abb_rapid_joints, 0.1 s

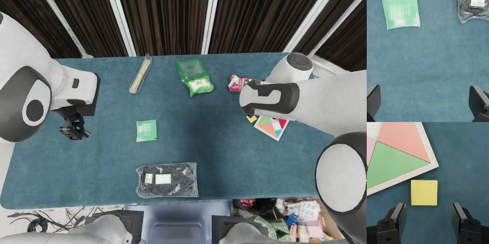R joints -7 15 1 -137 1 152 92, 499 -303 72, 0 1 -100, -59 81 1, 45. L joints 1 -41 1 -153 -1 113 45, 335 258 310, 0 -3 -100, -100 -4 0, 85. Camera 139 -11 833, 36 1 -93, 6 -100 1
T_ROB_R: MoveAbsJ [-7.3,14.6,0.9,-137.2,0.7,151.7,92.0], vmax, fine, tool0;
T_ROB_R: g_MoveTo 44.9;
T_ROB_L: MoveAbsJ [0.7,-40.5,1.0,-152.9,-0.8,112.7,44.6], vmax, fine, tool0;
T_ROB_L: g_MoveTo 85.0;

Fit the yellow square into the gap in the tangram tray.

T_ROB_R: MoveAbsJ [-6.8,16.2,0.5,-136.2,-0.1,152.1,93.4], vmax, fine, tool0;
T_ROB_R: g_MoveTo 45.0;
